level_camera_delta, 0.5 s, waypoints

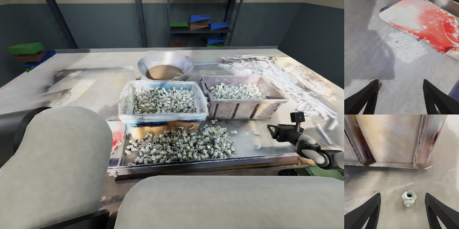R 518 515 416, -7 42 91, 100 1 8, 54. L -466 505 312, 55 60 58, 74 -3 -68, 55. Base. Camera 565, 0 72 70, 100 0 0

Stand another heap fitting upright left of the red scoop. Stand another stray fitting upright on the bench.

R490492491494476500480 L552481492484532519499
